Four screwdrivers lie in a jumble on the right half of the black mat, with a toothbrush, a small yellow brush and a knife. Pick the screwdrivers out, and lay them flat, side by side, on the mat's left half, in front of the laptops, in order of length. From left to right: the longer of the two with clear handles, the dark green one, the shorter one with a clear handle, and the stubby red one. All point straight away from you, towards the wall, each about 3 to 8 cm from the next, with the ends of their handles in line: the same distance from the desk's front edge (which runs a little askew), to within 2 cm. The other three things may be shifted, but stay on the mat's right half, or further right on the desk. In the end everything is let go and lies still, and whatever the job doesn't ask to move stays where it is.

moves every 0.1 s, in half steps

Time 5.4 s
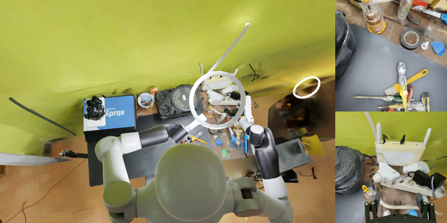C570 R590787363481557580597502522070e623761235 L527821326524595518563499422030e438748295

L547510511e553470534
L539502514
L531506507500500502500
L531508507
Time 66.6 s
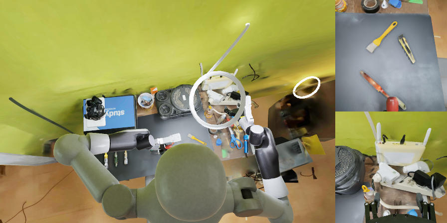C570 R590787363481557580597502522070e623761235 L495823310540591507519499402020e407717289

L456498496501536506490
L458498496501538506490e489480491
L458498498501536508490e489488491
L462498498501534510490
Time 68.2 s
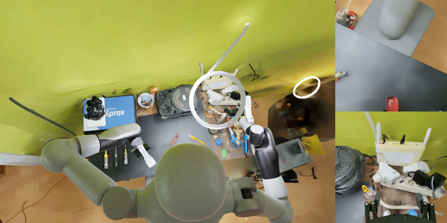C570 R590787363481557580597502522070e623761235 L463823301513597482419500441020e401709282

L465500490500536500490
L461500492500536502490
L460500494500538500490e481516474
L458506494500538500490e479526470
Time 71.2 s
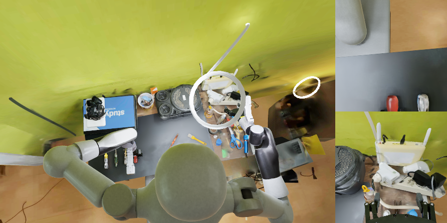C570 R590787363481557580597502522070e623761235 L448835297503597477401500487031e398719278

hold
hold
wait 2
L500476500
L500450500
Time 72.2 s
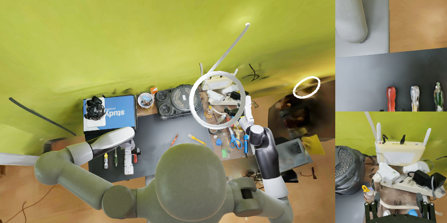C570 R590787363481557580597502522070e623761235 L448821298502598483401499488033e394712272

L501468512510500501500
L499488506
hold
hold
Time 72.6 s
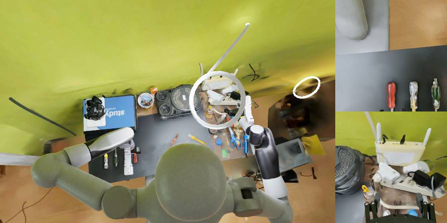C570 R590787363481557580597502522070e623761235 L448818299501599485401499487033e393711270

hold
hold
hold
hold
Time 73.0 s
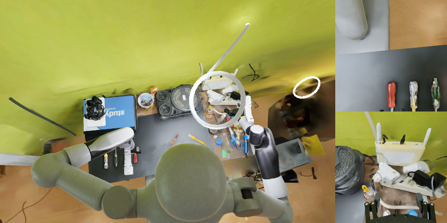C570 R590787363481557580597502522070e623761235 L448818299501599485401499487033e393711270

hold
hold
hold
hold
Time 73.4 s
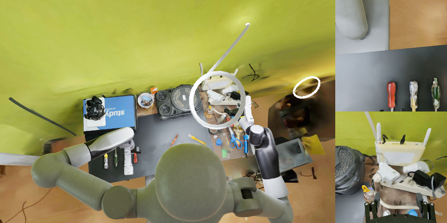C570 R590787363481557580597502522070e623761235 L448818299501599486401499487033e393711270

hold
hold
hold
hold
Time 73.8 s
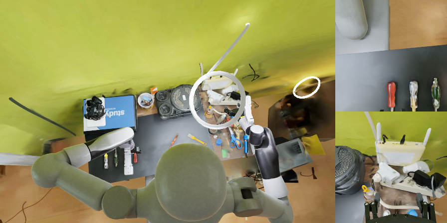C570 R590787363481557580597502522070e623761235 L448818299501599486401499487033e393711270

done
